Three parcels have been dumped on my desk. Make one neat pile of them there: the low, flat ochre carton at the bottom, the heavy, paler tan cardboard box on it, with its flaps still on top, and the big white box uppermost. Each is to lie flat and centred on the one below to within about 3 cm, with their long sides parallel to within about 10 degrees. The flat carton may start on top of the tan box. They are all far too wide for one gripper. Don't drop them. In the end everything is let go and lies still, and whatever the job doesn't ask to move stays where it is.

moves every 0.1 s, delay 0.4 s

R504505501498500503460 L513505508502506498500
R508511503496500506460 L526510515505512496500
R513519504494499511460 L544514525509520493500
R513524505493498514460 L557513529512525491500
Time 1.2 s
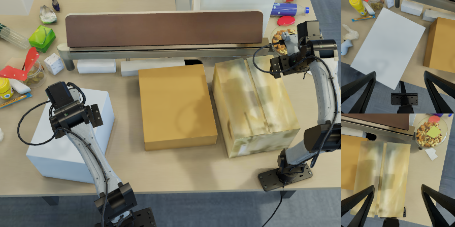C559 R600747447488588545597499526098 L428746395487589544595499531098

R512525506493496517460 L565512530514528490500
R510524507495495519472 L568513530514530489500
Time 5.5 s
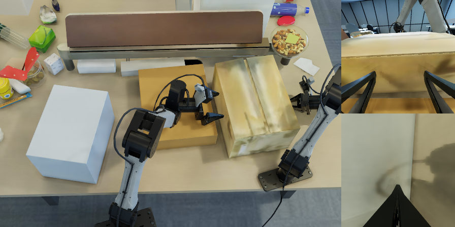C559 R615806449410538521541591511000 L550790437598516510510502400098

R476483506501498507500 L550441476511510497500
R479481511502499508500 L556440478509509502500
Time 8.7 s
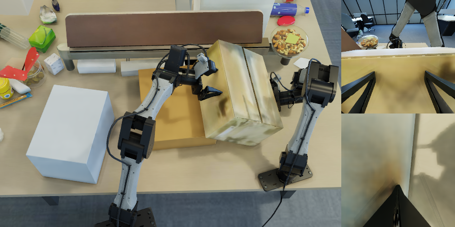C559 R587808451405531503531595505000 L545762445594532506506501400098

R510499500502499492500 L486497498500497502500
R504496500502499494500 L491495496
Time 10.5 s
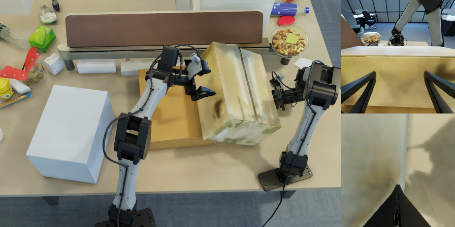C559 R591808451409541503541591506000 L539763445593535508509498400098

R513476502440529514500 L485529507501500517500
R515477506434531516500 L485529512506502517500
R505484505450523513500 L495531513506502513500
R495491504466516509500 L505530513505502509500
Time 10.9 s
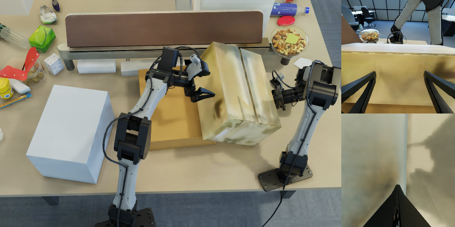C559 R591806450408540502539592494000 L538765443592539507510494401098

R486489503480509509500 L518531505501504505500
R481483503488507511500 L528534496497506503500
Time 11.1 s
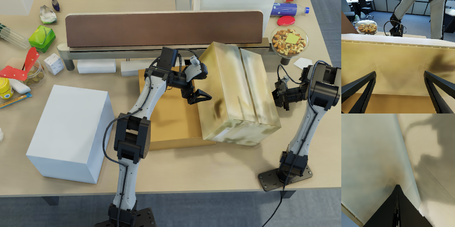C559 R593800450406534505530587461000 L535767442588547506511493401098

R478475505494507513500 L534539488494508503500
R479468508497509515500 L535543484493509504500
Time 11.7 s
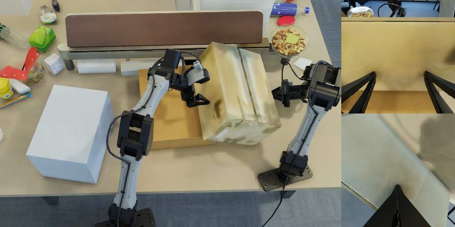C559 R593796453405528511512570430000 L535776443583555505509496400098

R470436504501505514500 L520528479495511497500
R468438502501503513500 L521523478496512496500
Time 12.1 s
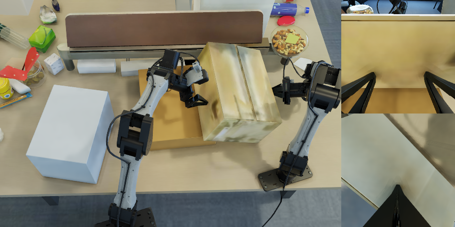C559 R592789454404525515507570429000 L533777444583556505509496400098

R462454494498496510500 L527504476499514490500
R459465490496493508500 L529494476501515488500
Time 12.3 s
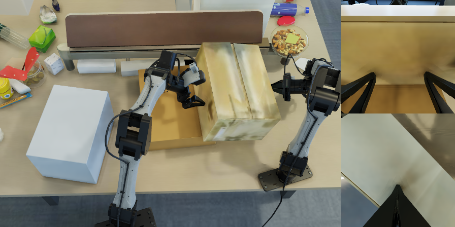C559 R591782454404523517505571430000 L531779444583556505509496400098

R455480486492490506500 L527487477502515487500
R449491481489487504500 L523481478504515485500
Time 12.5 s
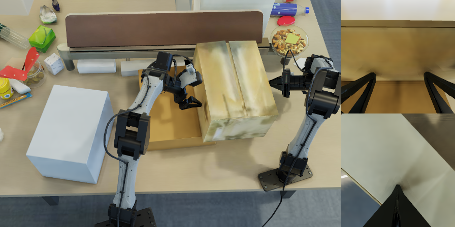C559 R588775454404522517504572430000 L528781444583556505509496400098

R444497478487486504500 L518479479504515485500
R443500475485486504500 L517476479505516485500
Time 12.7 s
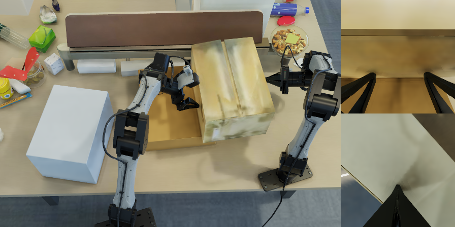C559 R585771454404521516504572431000 L526782443583555505508496400098

R440497471483486505500 L515475480506516485500
R438495470483486507500 L514473483507515484500
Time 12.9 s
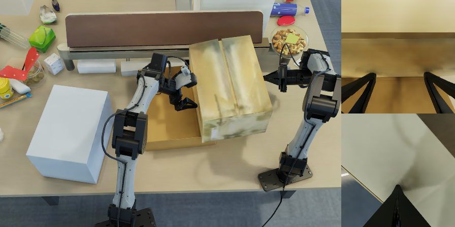C559 R582769454403521514506572430000 L524782444584554505508497400098

R438494470483486507500 L510474488507514485500
R439493469483487507500 L507475492507512486500
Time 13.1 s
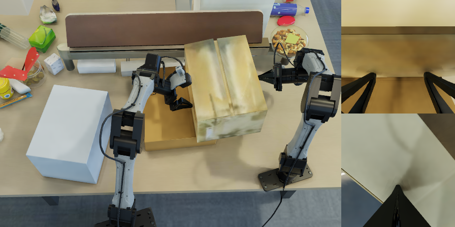C559 R578769454403523510510571431000 L519782444584554506509497400098

R441494469483487506500 L505476496508511487500
R444491468483488506500 L504478501509511487500
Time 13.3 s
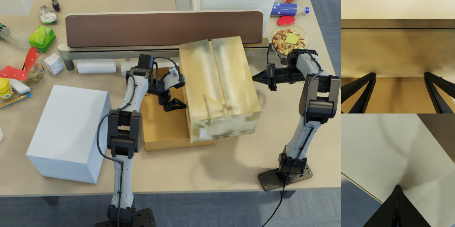C559 R572770453403524506514571431000 L513783443584554505509497400098

R446493469484488505500 L501479504509510487500
R447495469486489504500 L499481506510509487500
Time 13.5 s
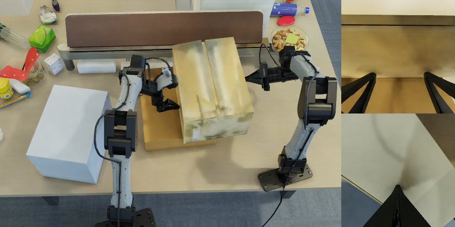C559 R565771453404526502518570431000 L506783443583555506509496401098

R447496469487488504500 L500481507509508486500
R446497468488488503500 L500482508509508486500
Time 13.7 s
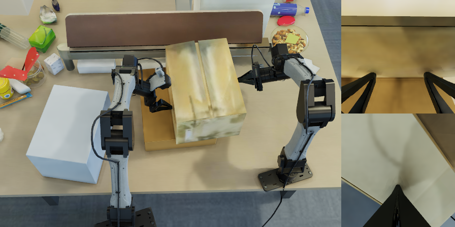C559 R559772453404528500521570431000 L499782443582557506510496401098

R449497468490488503500 L503482508508507486500
R451498467491487504500 L506483509508507487500
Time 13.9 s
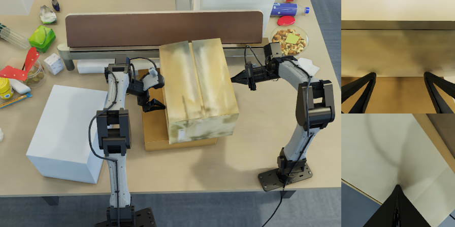C559 R553772453404529498522569431000 L493782443581558506510497401098

R457498467492487504500 L512483508507506487500
R461498468493486505500 L517484509506505487500
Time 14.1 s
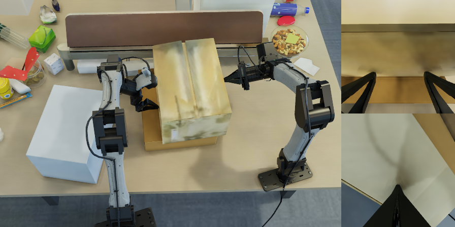C559 R547772453405530498523569432000 L486782443580559507510498401098

R467498469494485505500 L523484508506505487500
R471498468494485506500 L528484508505505487500
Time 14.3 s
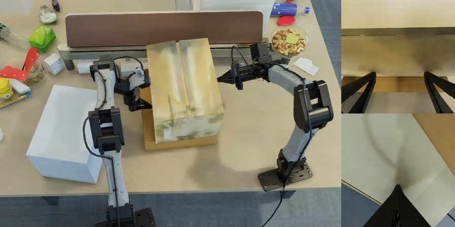C559 R541772453405531497524569432000 L481782444580560507510499400098

R479499472495487505500 L526487508504504488500
R484501476494489505500 L522489508503503489500
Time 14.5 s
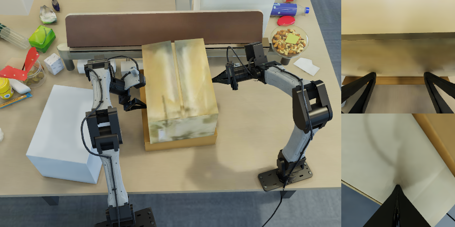C559 R537772453405532498525569432000 L477781444579560508510500400098

R492504484495492503500 L516493509503502491500
R497506491495495502500 L509496509502500493500
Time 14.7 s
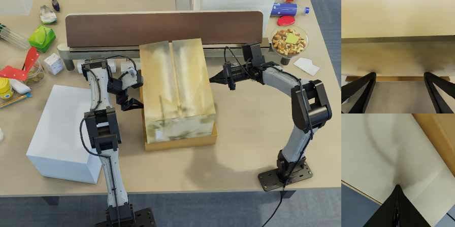C559 R535772453405532497525569432000 L475781444579561508509501400098

R509508495495498501500 L497498508503499500500
R520509499495500500500 L485500507503498508500
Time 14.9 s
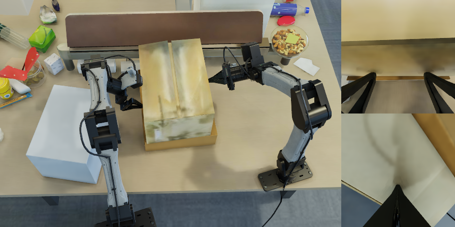C559 R534772453405532497525569432000 L474781444578562509509502400098

R517508499496500501500 L488500506502499507500
R510505500 L491499506502499506500
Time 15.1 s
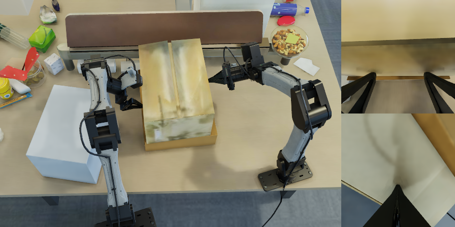C559 R534772453405532497525568431000 L474781444578562509509502400098

R503505496 L495498506502499503500
R502506495 L498499505
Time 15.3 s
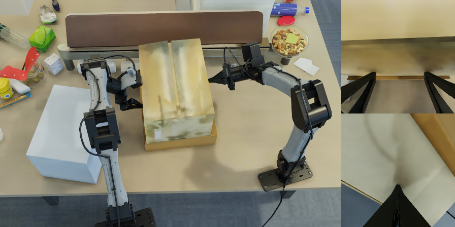C559 R535772452405532496525566429000 L474781444578562509509502400098

R502507496 L499498505
R503507496 L500497505
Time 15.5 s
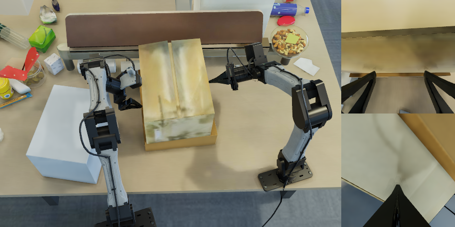C559 R538773453405531497524565428000 L472781444575565509509504400098

R502507497 L500497505
R502505498 L500499503
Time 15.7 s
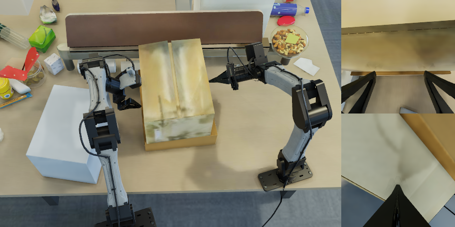C559 R538772453405531497524565428000 L471782445574567510509504401098

R501504499 L500502502
R501502500 L501504501
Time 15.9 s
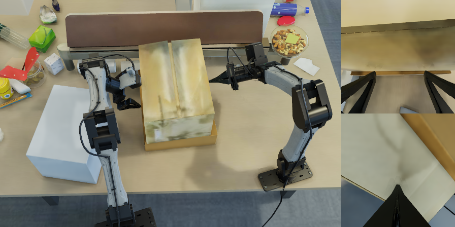C559 R538772453405531496524566428000 L471781445574567510509505401098

L501504501
L501503500
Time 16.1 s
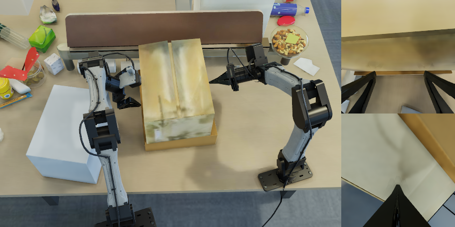C559 R538773452405530496524566428000 L471780445573567511509507401098

L501503500
L501503500
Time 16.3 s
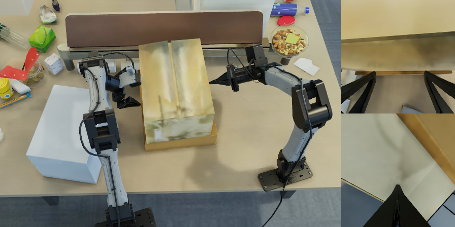C559 R538774452405530495524566428000 L471780446573567511509507401098

L501503500
L501503500
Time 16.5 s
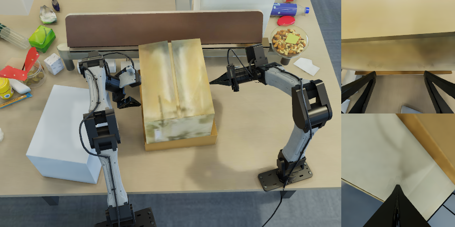C559 R538774452405530495524566429000 L471780446573567511510506401098

L501503500
L501503500
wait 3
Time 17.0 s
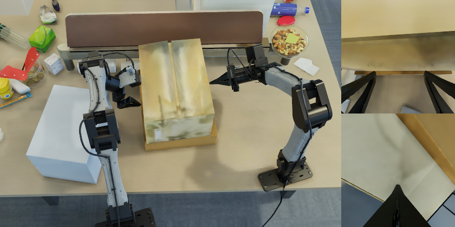C559 R538774452405530495524566429000 L471780446573567511510506401098

R502487497506499499500 L493489499499495498500
R505473494513498500500 L486479498497489497500
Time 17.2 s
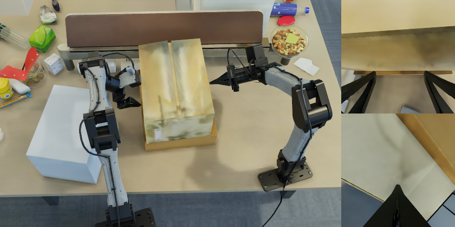C559 R538774452405530495524566429000 L471781446574567511510505401098

R504451491525496501500 L473467498495481494500
R501432491536494502500 L464455497495476493500
R491430489540492501500 L458447494496473491500
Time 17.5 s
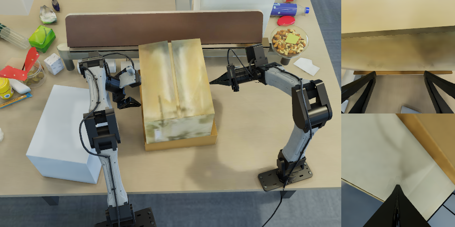C559 R539774452405531495525565428000 L471781446574567511510505401098

R482438487541490499500 L457442493497473490500
R470452483539488497500 L456445492497473489500
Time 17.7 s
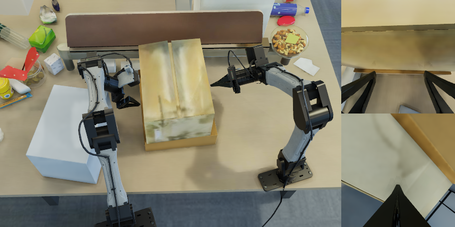C559 R540773449405532494527565429000 L469780446574566513516502401098

R462460482538488496500 L455452492497474489500
R456467481538488495500 L455457491496475488500
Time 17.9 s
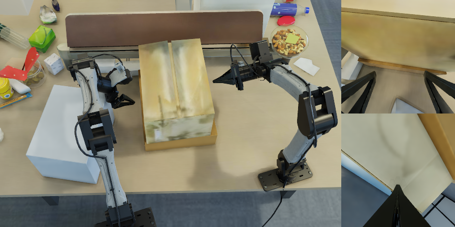C559 R540762447405532496528575440000 L462778446574564519529495404098

R452471481537488495500 L454459489496475488500
R447478482536489495540 L454461489497475487500
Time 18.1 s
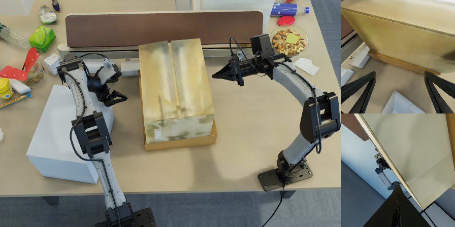C559 R537753445406533496531584457000 L454772446574561528542490410098

R443486484535490494540 L453464488497475487500
R439493483534491493540 L453465487497476486500
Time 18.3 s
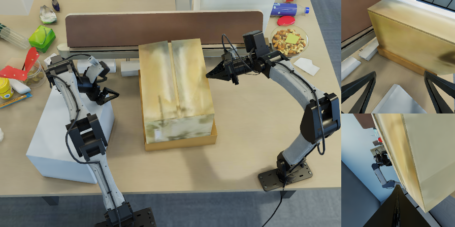C559 R531748441407536494536590475000 L445768445573558536554484417098

R437495483535491494540 L452465487498476487500
R436497483536491495540 L452469487497477487500
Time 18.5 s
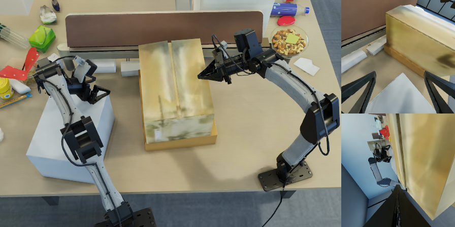C559 R522743436408538492539592495008 L436765444571555544564476427098

R436499483536492496529 L452476487496477485500
R435502481536493496514 L452483487495478484500
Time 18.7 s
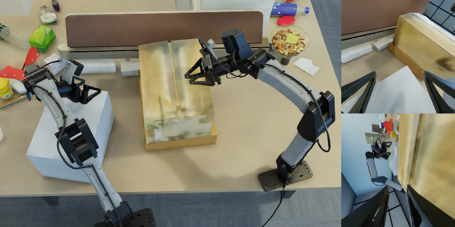C559 R513741431410542491541590513044 L428763442569552551571467438098

R435504480536493497505 L451493487493478482500
R436507480537493497500 L451500487492479481500
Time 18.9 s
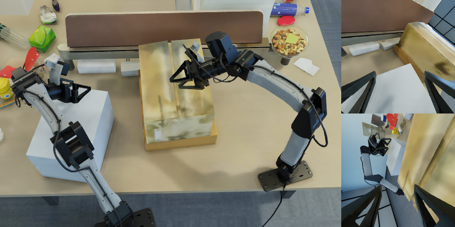C559 R502740426412546491541586530076 L419759441565548559576461448098

R437510480537493497500 L453504486491479480500
R440515480537494498500 L456511485490480478500
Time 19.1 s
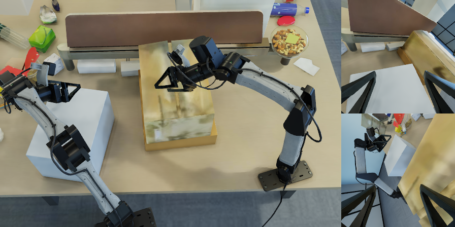C559 R491741422413549492540579547095 L411756438560545566579455459098

R441519479537494498500 L458515485489481477500
R446525480536494498500 L462522485488482475500
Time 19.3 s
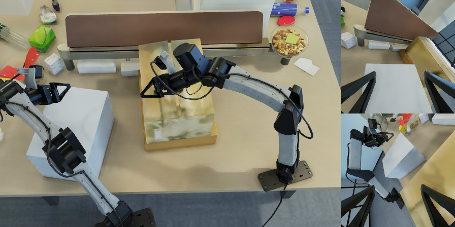C559 R480742417414551495538569562097 L402755436555543571579446471098

R450529482536494497500 L466528484487483474500
R459537486534495496500 L472532482487484474500
